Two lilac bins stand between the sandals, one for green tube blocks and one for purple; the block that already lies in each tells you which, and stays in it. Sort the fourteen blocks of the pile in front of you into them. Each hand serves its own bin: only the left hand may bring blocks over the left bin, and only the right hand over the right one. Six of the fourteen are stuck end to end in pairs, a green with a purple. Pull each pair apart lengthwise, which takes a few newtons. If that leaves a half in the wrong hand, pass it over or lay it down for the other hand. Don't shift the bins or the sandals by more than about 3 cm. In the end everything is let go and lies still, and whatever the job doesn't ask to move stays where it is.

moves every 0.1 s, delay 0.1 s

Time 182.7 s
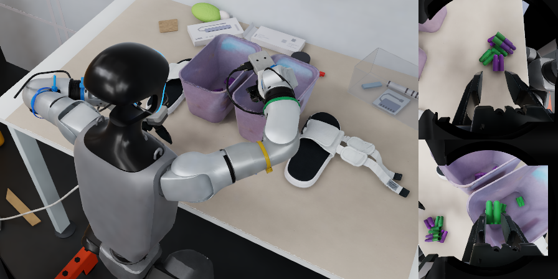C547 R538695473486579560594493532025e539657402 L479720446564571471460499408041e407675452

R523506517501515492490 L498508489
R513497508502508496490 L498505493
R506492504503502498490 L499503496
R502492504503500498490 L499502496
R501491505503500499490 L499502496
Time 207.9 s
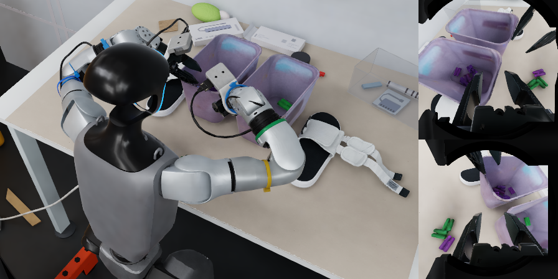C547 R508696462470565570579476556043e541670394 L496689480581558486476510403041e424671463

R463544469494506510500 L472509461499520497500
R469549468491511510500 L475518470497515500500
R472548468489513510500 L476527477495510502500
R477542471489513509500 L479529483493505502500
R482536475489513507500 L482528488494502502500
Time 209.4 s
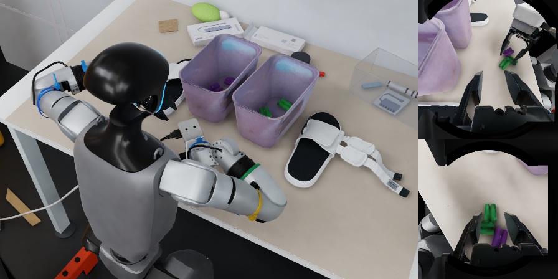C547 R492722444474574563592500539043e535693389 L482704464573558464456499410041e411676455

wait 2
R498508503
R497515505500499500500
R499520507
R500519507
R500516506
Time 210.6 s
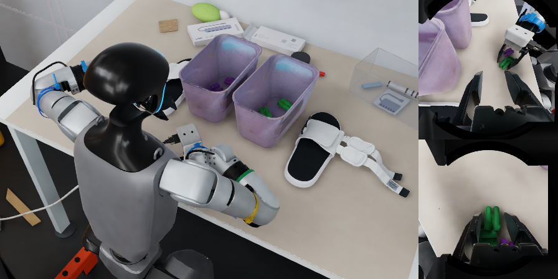C547 R490730447473573563592500539043e533697389 L482704464573558464456499410041e411676455

R501503499
R501502499
R501502499
R501502499
R501502499
R501502499
R501502499
R501502499
R501502499
R501502499500500499460
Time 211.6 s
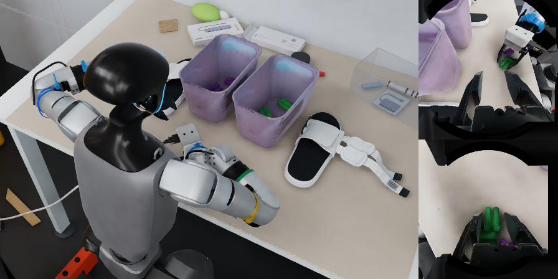C547 R490730447473573563592500540043e533697389 L482704464573558464456499410041e411676455

R500501499500500499460
R499501498499499500471
R499501498499499500477
R499501498499499500477
R499501498499500500477
R499501498
R499501498
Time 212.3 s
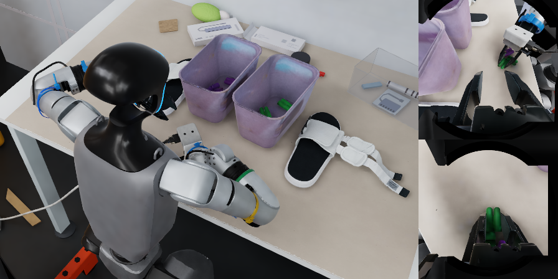C547 R490730448474573564592499539025e533697390 L482704464573558464456499410041e411676455

R499501498
R499501499
R500485498 L504505494500505502500
R500469497500499501490 L509511487501510503500
R512451505504495501490 L511517482502515505500
R522437517510493501490 L509521480503516507500
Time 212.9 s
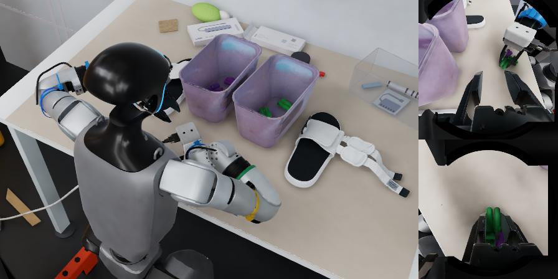C547 R492724446473575560591498542025e535692391 L485706461569558457448499415041e414678457

R532435521512492500490 L509520480504517507500
R533435523513491500490 L510518480504517507500
R542436526512495498490 L511518478505518507500
R545436528513498497490 L511517478507519507500
R551441530510503498490 L512517476509522507500
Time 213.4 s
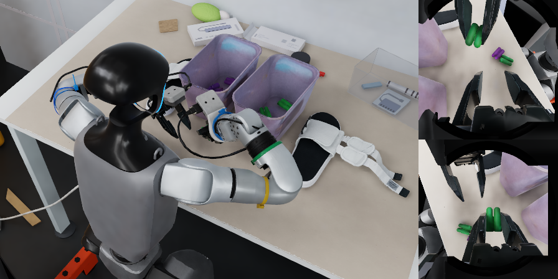C547 R507700453467570564584491553025e542676391 L491712451551566445427500432041e425682461

R554445532509506499490 L512517475510524507500
R560462539504513500490 L512518473512526508500
R562480543500518501490 L513517471515528508500
R560500544495521498490 L511516474516527508500
R559513540492523495490 L509517477517525508500
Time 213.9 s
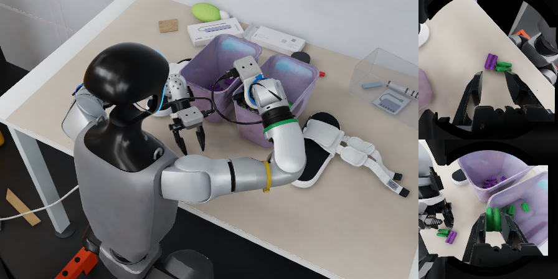C547 R530690467478572566592493538025e541666397 L498717438522579442406502466041e441682464

R550515532493520491490 L507514483515521506500e535486500
R544516526494518489490 L505512485514518505500e531484499
R529503517499511491490 L502508493508510503500
R516494511503505494490 L499506495503505503500
R508487507505501496490 L499502500
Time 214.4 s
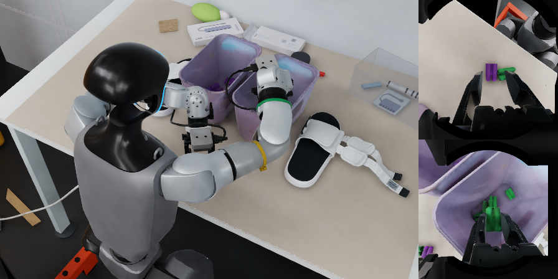C547 R544700475499582558598489518025e536664408 L500721433505588452401499488041e453679463

R504485508506500497490
R503486508505500497490
R503486508505499497490
R502487507505499498490
R500492504503499499490
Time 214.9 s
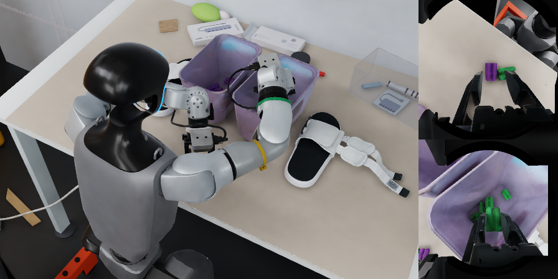C547 R545698476501580560597486518025e536664408 L500721433504588453401499489041e454678463

R500495502
R500497501
hold
hold
hold
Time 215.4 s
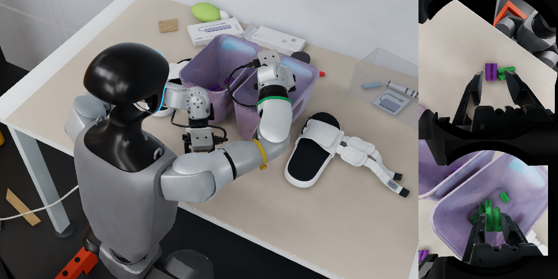C547 R545697477501579561597485518025e534664410 L500721433504588453401499489041e454679463

R500514511498500494490 L501507497500502500500
R500528523495501488490 L502515494500503500500
R506543524495504490490 L502520494
R518550516497508495490 L501521497
R518547508501508500490 L501517498
R515542503502508502490 L500513498e501501499
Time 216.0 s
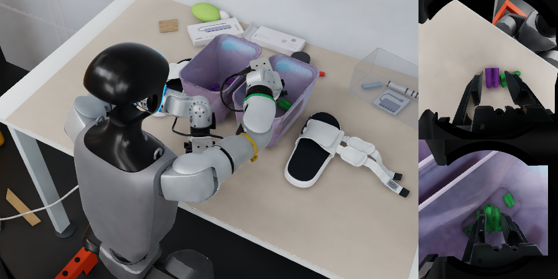C547 R545714485508581558597480515025e527669418 L501728430502588453400498492041e455681462

R508524502502504501490 L500508499e501498500
R503510502 L499504499
R504502499
hold
hold
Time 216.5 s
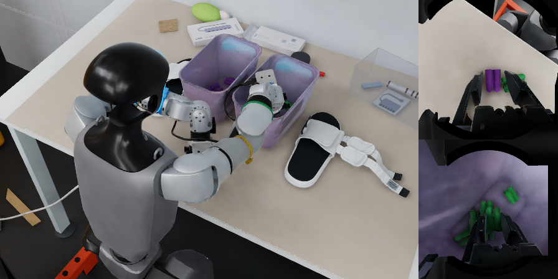C547 R547719485510580559598481510025e525673419 L501730430502588453400498492041e456681462

hold
hold
hold
hold
hold
hold
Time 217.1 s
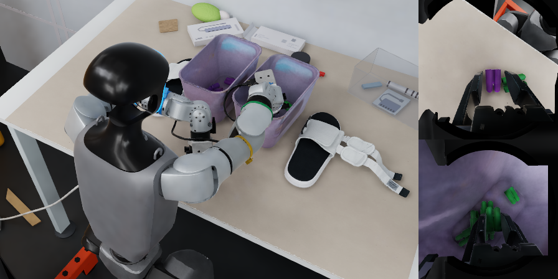C547 R547720485510580559597480511025e525673419 L501730430503588453400499492041e456681462

hold
R500500500500500500520 L500500500500500500460
R500500500500500500520 L500500500500500500460
R500500500500500500516 L500500500500500500474
L500500500500500500476
L500500500500500500476
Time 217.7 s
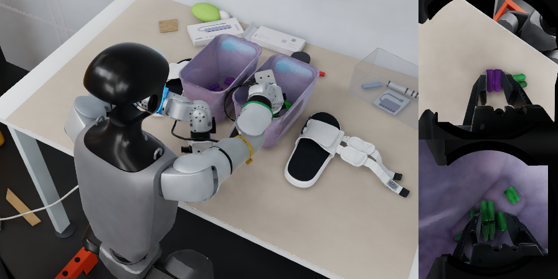C547 R547720485510580559597480511043e525673419 L501730430503588453400499492025e456681462

L500500500500500500476
hold
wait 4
R499482498498495496500 L500491500
R497463495497490493500 L500482500
R488446487500484498500 L500463512499492498490
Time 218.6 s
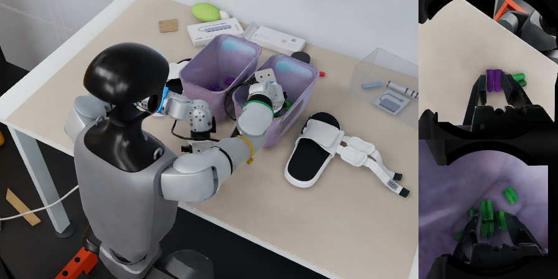C547 R548714484511581558596477515043e528670416 L501727430503589454400499492025e454679463

R477441481503479505500 L501449522497483496490
R463446474506474514500 L502441538495470493490
R445454476509468519500 L504440543493464490490
R446461470510466518500 L504442553494458488490
R441467470510462515500 L506443554495457487490
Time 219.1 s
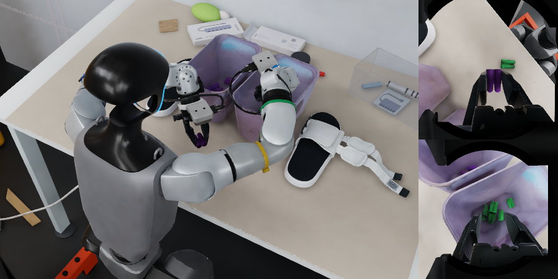C547 R537694473478575562588488546043e538663403 L501705448531585457414506450025e444670467

R441479466508458508500 L507447556497457487490
R441489463507455504500 L507451559497456487490
R443506462504452500500 L509461561498457489490
R447519461501452498500 L510470562497458491490
R453536461498453496500 L511487561497460495490
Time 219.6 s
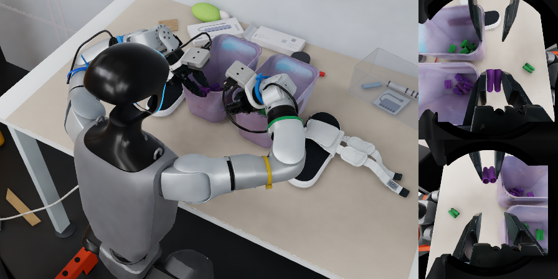C547 R513693456438570536543491590043e542666395 L504686473564575486463515408025e438665467

R456547460496454497500 L511501560496461498490
R463553463495459498500 L509515557498463502490
R469555465495463499500 L505523555499465504490
R478548472495471499500 L501524546502472505490
R483541477497477499500 L500523537503478506490
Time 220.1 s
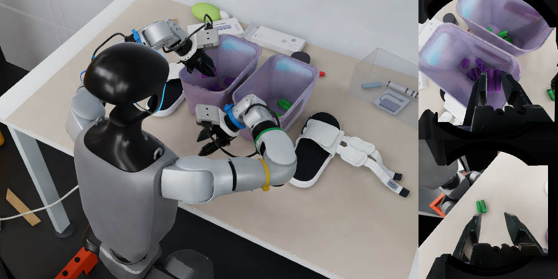C547 R496717439432572487482500598043e539675400 L509693495562577516512511401025e447666467

R491523488499487499500 L498513524503486504490
R497510495500495500500 L496505514502492502490
R500500501 L497498506502497501490
R499498502 L499498503
R499498502 L499499503
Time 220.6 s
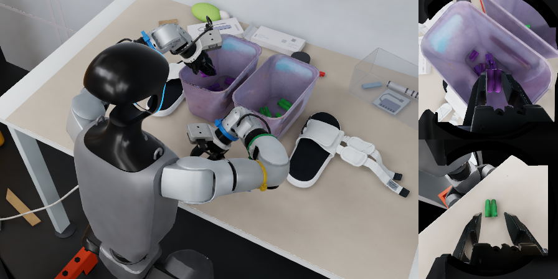C547 R494723436435573479472503596043e537680402 L509697500557579524523512403025e451668466

R499498502 L500498502
R499498502 L500498501
R499498502
hold
hold
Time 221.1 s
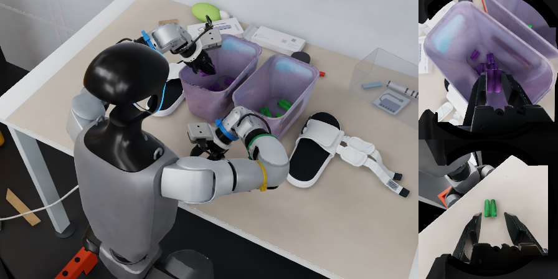C547 R494723436434573479472502596043e537680402 L509696501557579525523514404025e452668466

hold
hold
R496506496500497501500 L512513507502497499490
R492512493500494501500 L524525513503494498490
R491517493500494500500 L521543513503492502490
R493518494500496499500 L506555514501489507490
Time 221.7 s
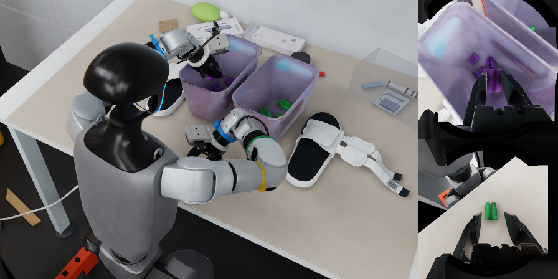C547 R492725434434571476467501594043e536682403 L515704502555578529527516405025e457670464

R495516496e498500504 L495552507500493508490
R496513497e499498504 L488546505499495508490
R498509497 L488526505500497506490
R498504498 L495513502500498503490
L498505501
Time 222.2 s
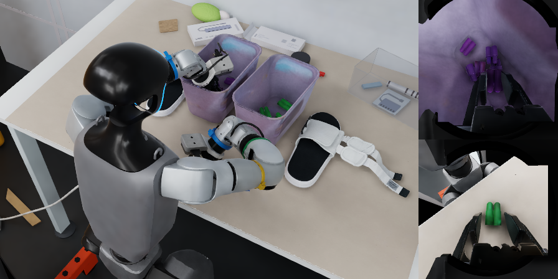C547 R490730434435572475466501594043e535683404 L513720504545583531533517407025e462675461

hold
hold
hold
hold
hold
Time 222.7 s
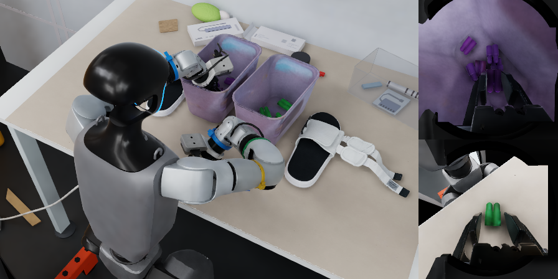C547 R490730434435572476466501594043e535683404 L513720504546583532533518407025e462676460

hold
hold
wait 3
R501500500500500500460 L500500500500500500521
R501500500500500500460 L500500500500500500521
R501500500500500500471 L500500500500500500517
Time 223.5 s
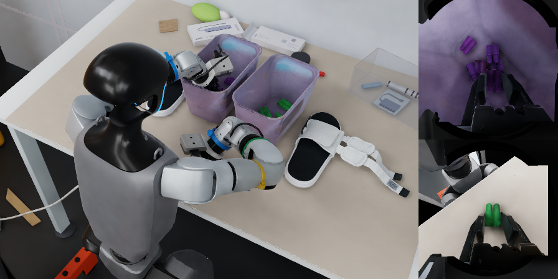C547 R490730434435572476466501594025e535683404 L513720504545583532533518407042e462676460

R501500500500500500477
R501500500500500500477
R501500500500500500477
hold
hold
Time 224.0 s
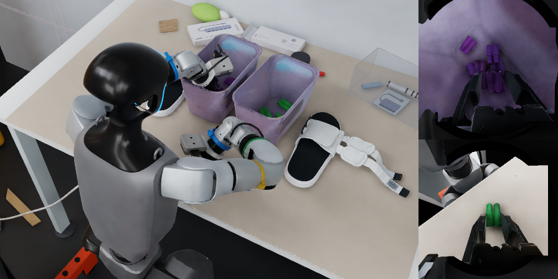C547 R490730433435572475465501594025e535682404 L513720504545583532533518407044e462675461

hold
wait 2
R501493501 L501482503504503500500
R501486501 L503465506508505500500
R505468506501505500490 L504444500509510496500
R507452511502509501490 L505433491507514492500
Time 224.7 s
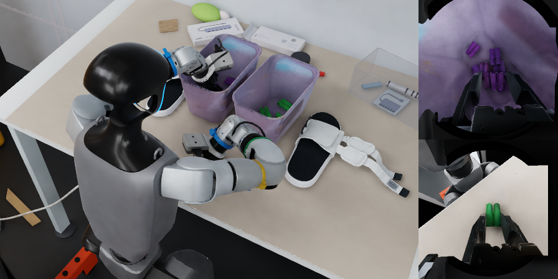C547 R492727434436573476468502595025e537679402 L514711505548580535528523407044e459673462

R519442522503522501490 L496439474500517490500
R524440530505531503490 L494451455493520490500
R531440536507539503490 L486463444489521493500
R533442538508541503490 L480472440489520496500
R537447538507543503490 L474481441492518499500
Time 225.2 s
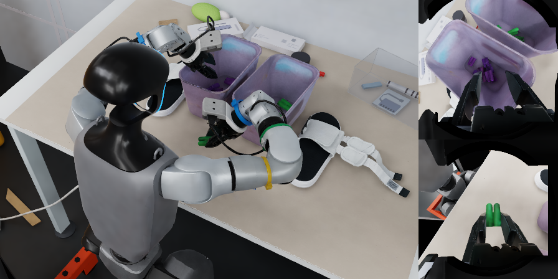C547 R506703446434574514516496599025e542667395 L508691490563576516506516401044e446668467

R539451538507543503490 L472487441494517502500
R542460539506544503490 L470498446496514506500
R545467540504544503490 L470508450498512508500
R548484541501545502490 L471529461497505512500
R549497542498545501490 L472546468495501515500
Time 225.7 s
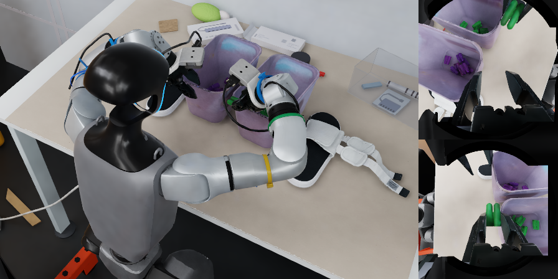C547 R525688463457571556573491567025e541660395 L496692469557582501485511402044e437669467

R546510538496541498490 L476561478494495517500
R545516533494537495490 L479566488495490517500
R536517525495529492490 L485557495497488514500
R533515519496525490490 L487548501500487512500e499510498
R522507510498515493490 L493526502501492506500e498500500
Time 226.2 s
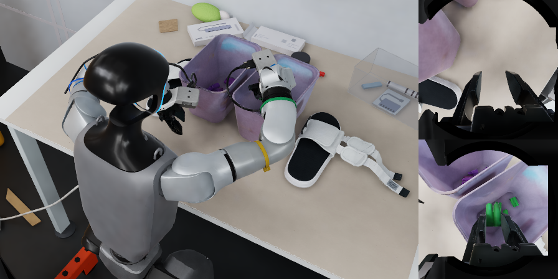C547 R541697476493578562596490525025e537661405 L487718463536593502495504400044e435675466

R512499505500507496490 L496513500500496503500
R506494503501502497490
R502494503501500497490
R502494503501500497490 L501498501
R501494503502499497490 L501497501
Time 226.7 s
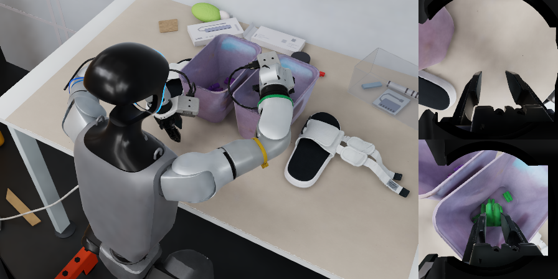C547 R544698477498579561597488519025e536661408 L486722463532595503497505400044e435676466

R500496503 L501498501
R500497502 L501498502
R500498501 L501498502
hold
hold
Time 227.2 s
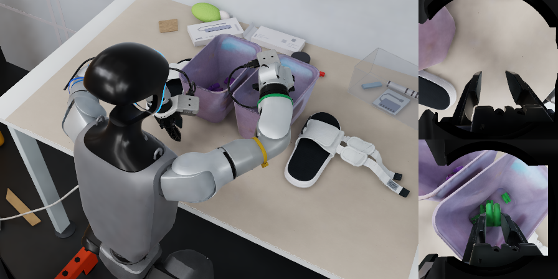C547 R544697477499579562597486519025e535661409 L486721463533594503498504400044e435675466

hold
hold
R501512513499500494490
R501525526498499488490
R502544522496501492490
R510554508495505499490
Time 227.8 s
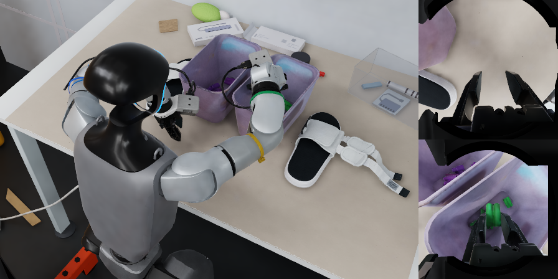C547 R541704484504580560595479523025e532664413 L486721463533594504498504400044e435675466

R506553499496506505490
R502546497497506507490
R503525497499505504490
R500511499500502502490
R501502499
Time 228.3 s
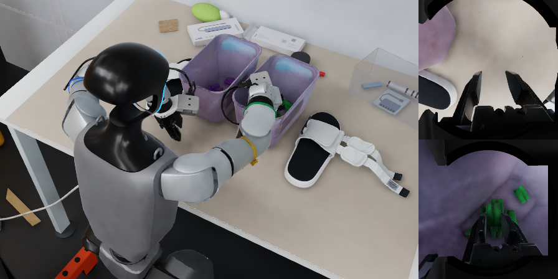C547 R543720484503582557598485516025e528672417 L486721463533594504498504400044e435675466

R500503499
R500503499
R499503498
R499503498
R498503499
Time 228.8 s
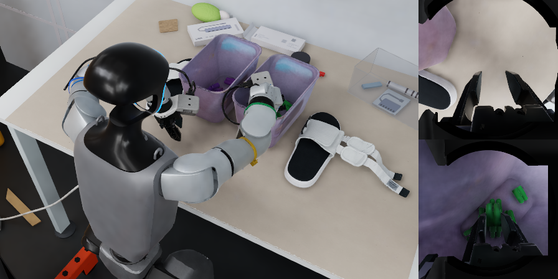C547 R543720483503582558598485516025e528672417 L486721463533594504498504400044e435675466

R500502499
hold
hold
hold
R500500500500501500514
R500500500500500500514
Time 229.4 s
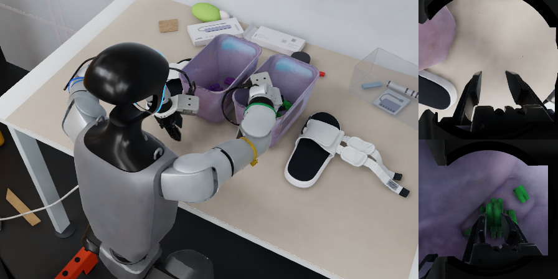C547 R543721483503582557598485516026e528672417 L486721463533594504498504400044e435675466

R500500500500500500511
hold
hold
hold
hold
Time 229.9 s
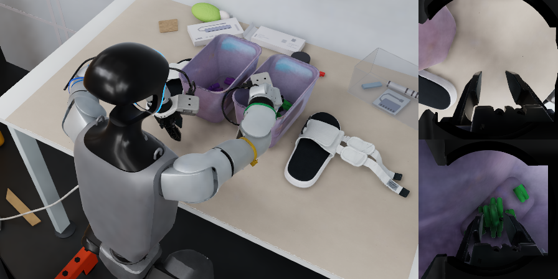C547 R543721483503582557598485516037e529671416 L486721463533594504498504400044e435675466

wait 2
R502483502501496495500
R504466504503492490500
R499446500507485491500
R496435494510482495500
R483439475512478507500
R465447463513473517500
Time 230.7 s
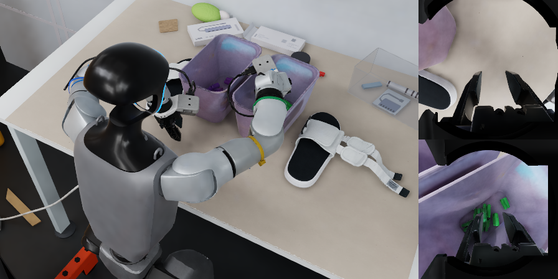C547 R544700481497575566592477531037e535664407 L486721463533594504498504400044e435675466

R450460451512468521500
R442467447511464520500
R450481440509465514500
R454494438506466511500
R463513444503472508500
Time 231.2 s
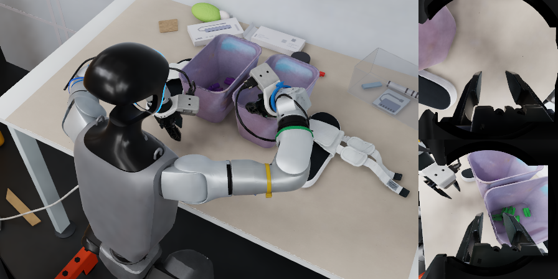C547 R528692455450562560574495567037e543663384 L486721463533594504498504400044e435675466

R473528452500478507500e498515470
R486533466499488505500e498517479
R496531478500495502500
R501515492
R502505498
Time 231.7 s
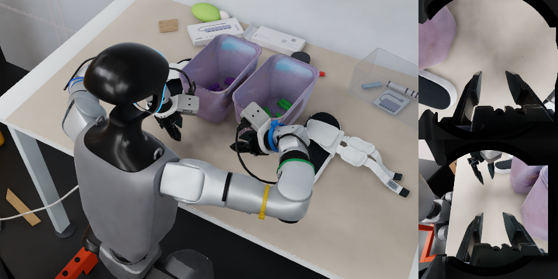C547 R521705439434558547560504580037e543668374 L486721463533594504498504400044e435675466

R503499501
R502499500
R502500500
R502500500
R502499501
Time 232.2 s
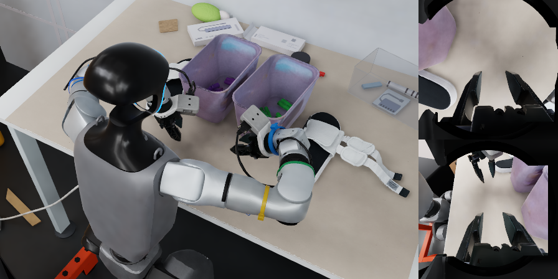C547 R521705439434558548560503580037e543669373 L486721463533594504498504400044e435675466

R501498501
hold
hold
hold
hold
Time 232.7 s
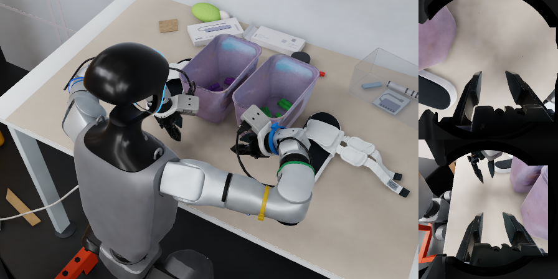C547 R521705439435558548560502580037e543669373 L486721463533594504498504400044e435675466

hold
hold
hold
hold
hold
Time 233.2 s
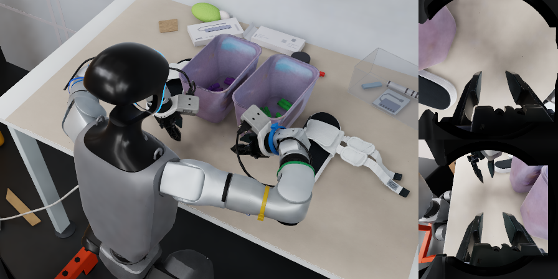C547 R521705439435558548561502580037e543669373 L486721463533594504498504400044e435675466

hold
hold
hold
hold
hold
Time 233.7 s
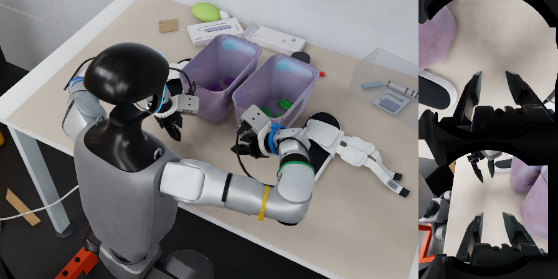C547 R521705439435558548561502580037e543669373 L486721463533594504498504400044e435675466

done
